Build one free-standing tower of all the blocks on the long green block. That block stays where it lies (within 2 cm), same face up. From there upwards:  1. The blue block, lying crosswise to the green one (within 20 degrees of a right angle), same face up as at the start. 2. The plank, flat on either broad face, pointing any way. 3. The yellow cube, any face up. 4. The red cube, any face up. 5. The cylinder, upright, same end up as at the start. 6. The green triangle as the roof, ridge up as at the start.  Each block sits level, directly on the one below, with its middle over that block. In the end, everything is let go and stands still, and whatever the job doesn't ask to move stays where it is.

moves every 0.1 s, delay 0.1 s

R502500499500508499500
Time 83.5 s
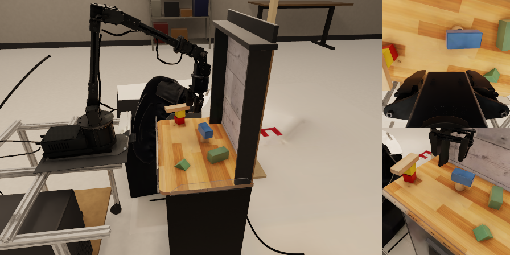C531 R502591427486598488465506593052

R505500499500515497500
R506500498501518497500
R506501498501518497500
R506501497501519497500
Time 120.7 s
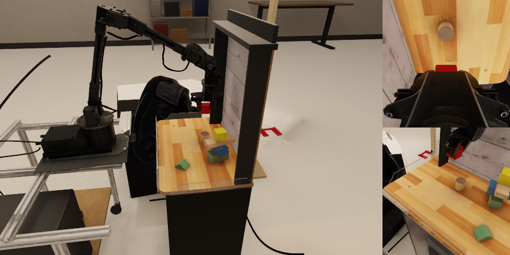C531 R515592428497596527600503500030

R513485468500513499490
R512485464500515499490
R511488467500513499490
R509489465499514500490
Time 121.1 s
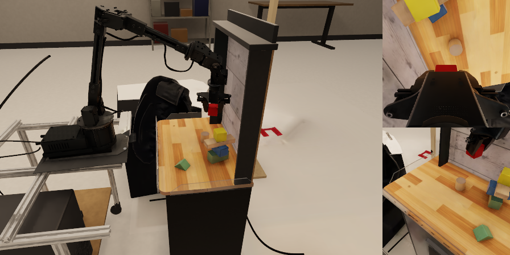C531 R520588416503596528598502483030

R508489464499514500490
R507491466500513500490
R503494470500511500490
R501497475500509500490
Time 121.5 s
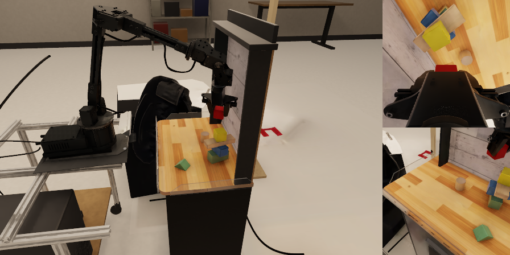C531 R522585406508596527594501467030

R501498479500508500490
R500499482499507500490
R500499485499505500490
R500500489500503500490
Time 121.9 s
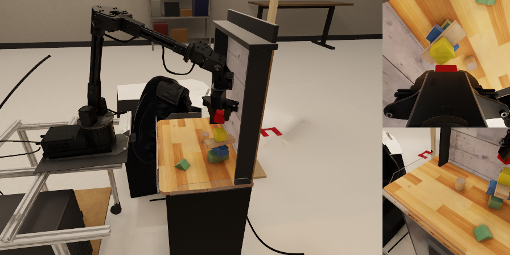C531 R522585400510596526592502460030

R498504492
R497505493500502500490
R498505493
R497505494499502500490
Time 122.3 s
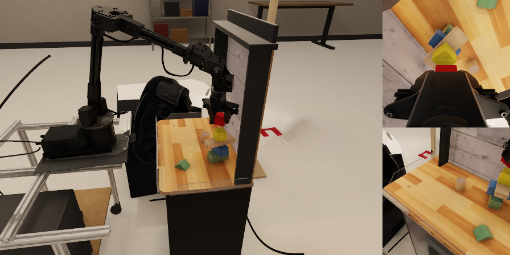C531 R522587398510596526591502458030

R499502494
R500500496
R500499496
R500499496
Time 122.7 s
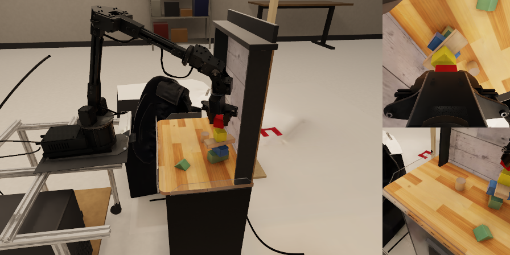C531 R521588398510596525590501457030

R500499497
R500500498
R500500498
hold
hold
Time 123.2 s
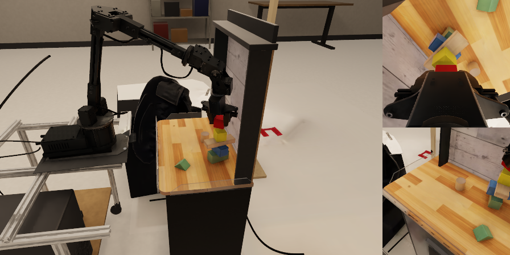C531 R521588397511596525590501457030

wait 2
R500503499
R500506500
R500508500
R500509500
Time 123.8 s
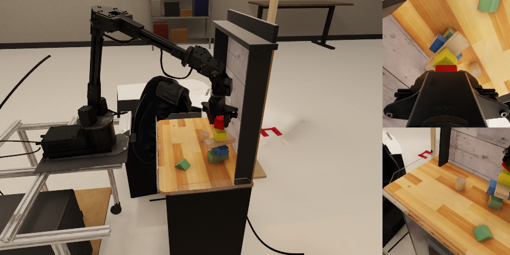C531 R522589397512596525590500456030

R499508501
R500505501
R500503500501500501514
R500502501501500501511
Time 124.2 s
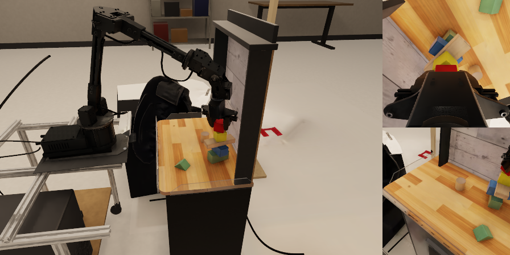C531 R522590397511596524590501456033

R500502500500500501506
hold
hold
hold
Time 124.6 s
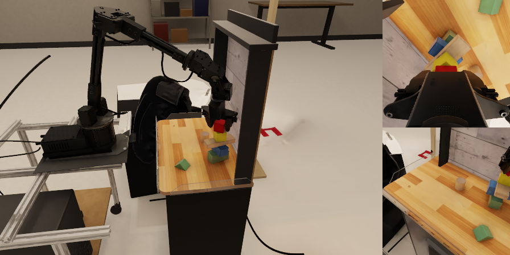C531 R521591397511596524590501456040

R501487501500500500512
R502476501500500500512
R500464504498497499507
R498455506495495499500
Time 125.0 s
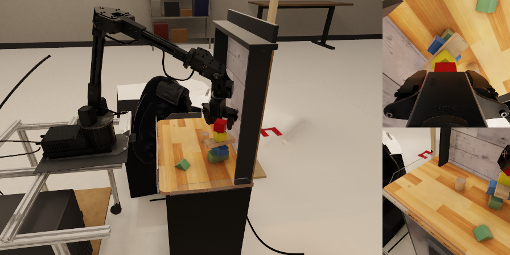C531 R521586397508597525590504457051

R497465513491491498500
R496479520488486498500
R494495525488484500500
R493503525488484500500
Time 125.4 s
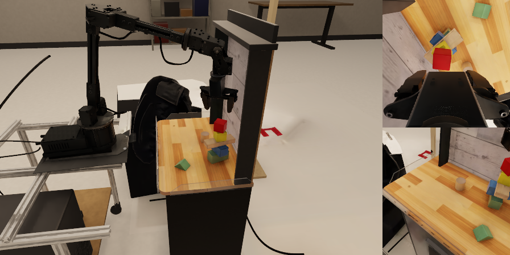C531 R520577401506599511595497470051

R494509525487484500500
R493515525487484500500
R493517525487484500500
R492519524487484500500
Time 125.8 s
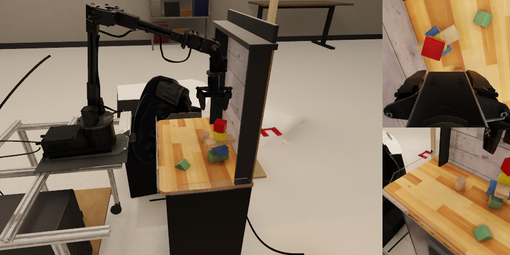C531 R517583408504600494600496492051

R492522524488484500500
R492524524487484500500
R492526523487483500500
R491528523488484501500
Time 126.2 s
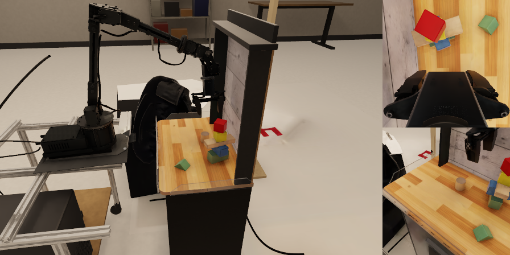C531 R515591416509597476599494514051

R494517516492490501500
R495515513494492501500
R496517512493491500500
R495518512493491501500
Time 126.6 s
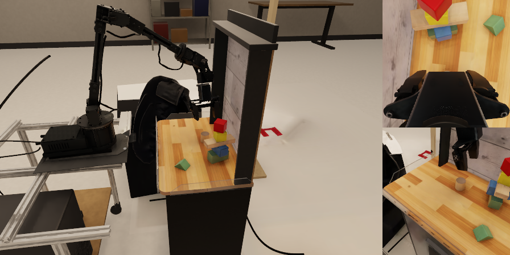C531 R513598420511594467596498526051

R496515511495492501500
R497508508497495500500
R499507506498497500500
R499508505498497500500
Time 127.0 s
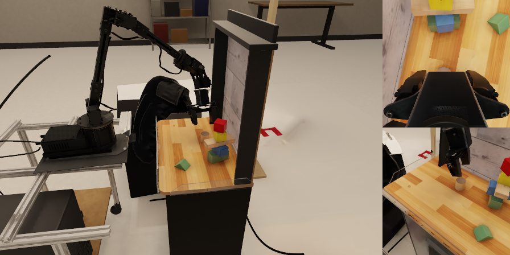C531 R512602422512592463595500532051

R499508505498497500500
R500507505498497499500
R499508505498497499500
R499508505498497500500
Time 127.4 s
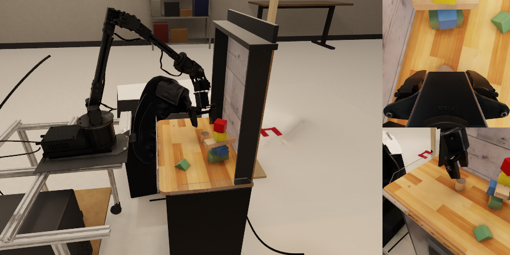C531 R512605423514591461594501535051

R499507505498497500500
R499504503
R499501503
R500500502
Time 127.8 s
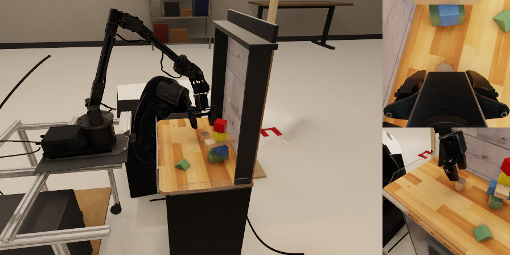C531 R512607424514590459593502536051

R500500502
R499501502
R499501502
hold
hold
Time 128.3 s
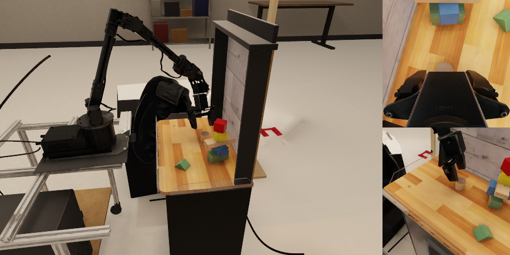C531 R512607424514590459593502537051

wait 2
R503507494
R504515488
R502520485
R502520485
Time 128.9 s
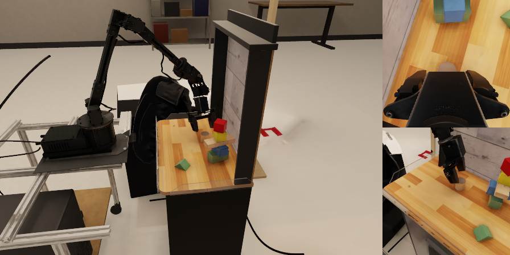C531 R513611423517590460592501540051

R502515488
R501510491
R501504494501501500466
R500502496501501500466
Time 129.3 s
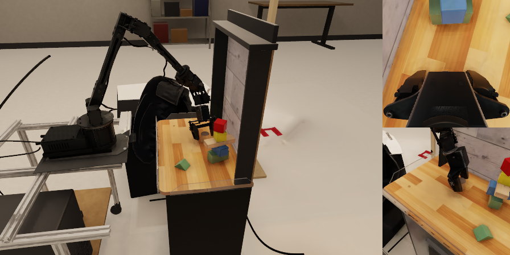C531 R513616421516590460592501539038

R500501497500501501480
R501500497500501501491
R501499497500501500491
R501499497500501500491
R504489498
R507478499
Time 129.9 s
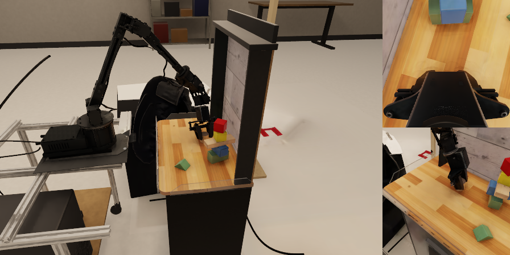C531 R513616420516591461592502540028

R505464499
R506450501500499498490
R506443498501495497490
R506443495501493498490
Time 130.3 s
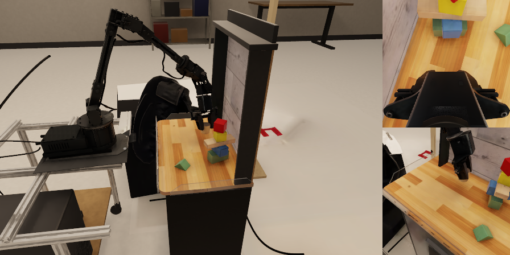C531 R515601419515590460590504543028

R508447489501489498490
R509452484502486497490
R507462481502485498490
R507469479501485498490
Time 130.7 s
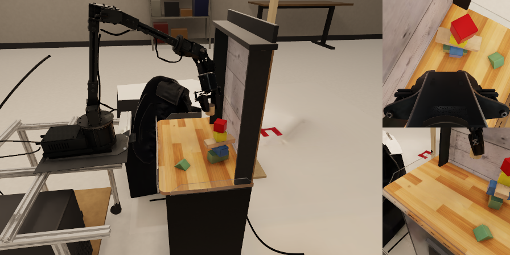C531 R518584414523591465578504562028

R506476479501485498490
R506480479501484498490
R506485478501484497490
R505488479502485497490
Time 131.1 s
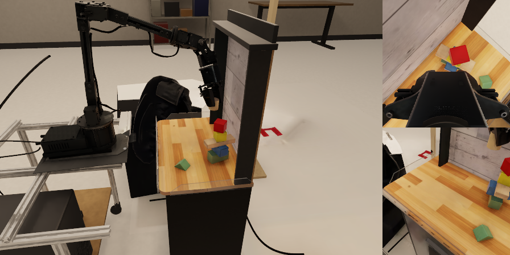C531 R520577406530591472560504580028

R502491486502492498490
R501497487501494499490
R502500489500490499490
R501499488500491499490
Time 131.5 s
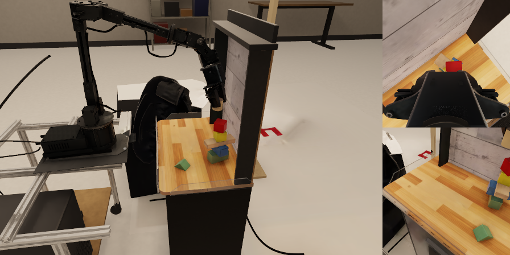C531 R522576401535591479547503588028

R500498491501494499490
R501500495501497499490
R501503496
R502504498501498499490
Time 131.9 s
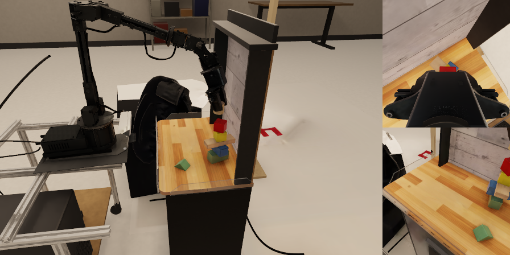C531 R522577398536591481541502591028

R501506498501497499490
R501505498
R500504499
R500502500
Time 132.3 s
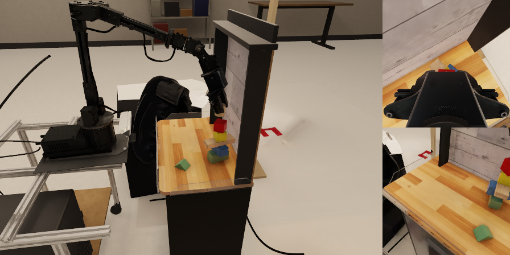C531 R523578397538591482539501592028

hold
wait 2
R502504500
R503509498
R502511498
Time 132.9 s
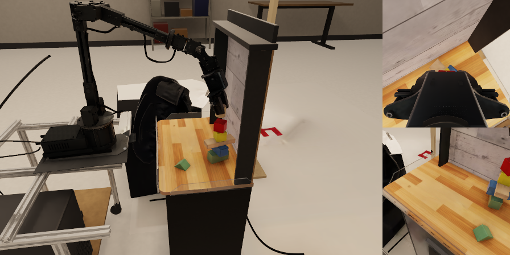C531 R523579397539591483539501592028

R500512498
R500507500
R499505500
R499503500499499500514
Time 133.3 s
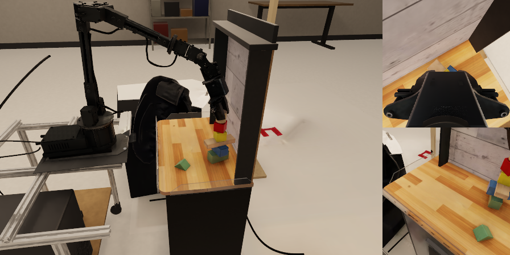C531 R524583397538591483539501592028

R499502500500499501513
R500501500500500501508
hold
hold
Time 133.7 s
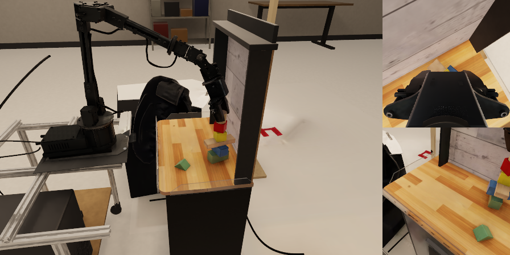C531 R524583397538591483538501593039

hold
R500488500500500500512
R501475500500500500512
R497467498500501500507
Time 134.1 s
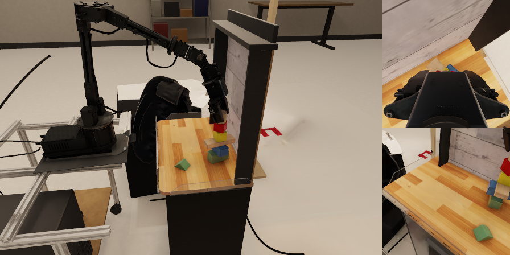C531 R523582396535592483538502592050

R494462497
R485476495501502500500
R478491492502503501500
R474507491502503502500
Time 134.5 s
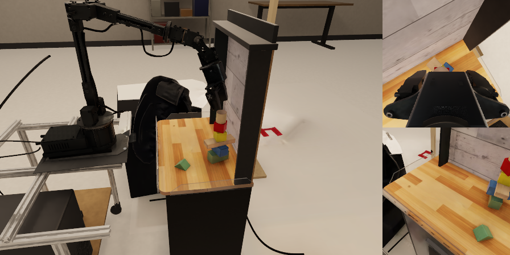C531 R519572395536592483540501592051

R471519492502504504500
R475519493502503503500
R479520494502502501500
R479522494501503501500
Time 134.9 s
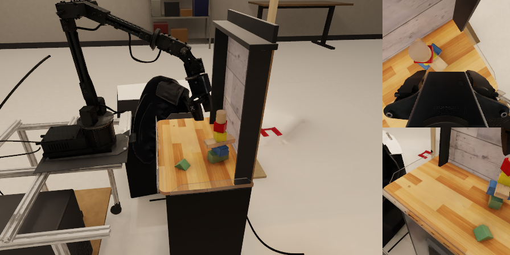C531 R508581392528595485543502590051

R477524495501503502500
R479526496501502501500
R480528496501503501500
R481528497501503502500
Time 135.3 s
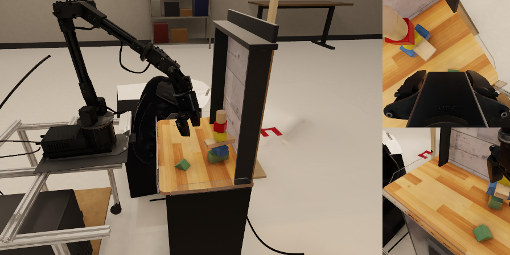C531 R499593391525596485546501589051

R485527498
R489525498501501502500
R491520498
R493517498
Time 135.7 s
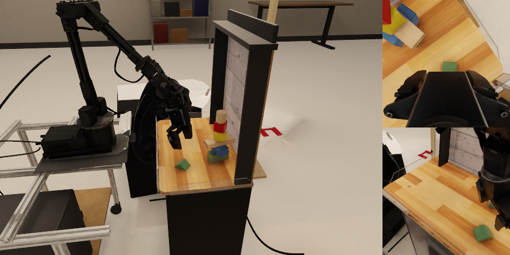C531 R495602390524596486548500588051

R494514499500501501500
R496509499
R498507500
R499507500
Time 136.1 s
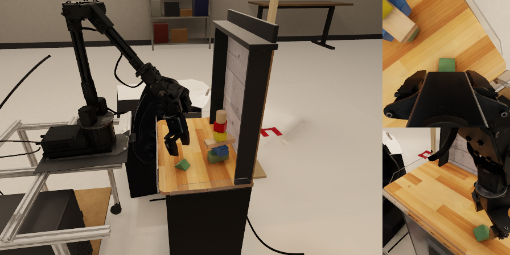C531 R494606390523596486548501588051

R498508500
R498508500
R499508499
R499507500
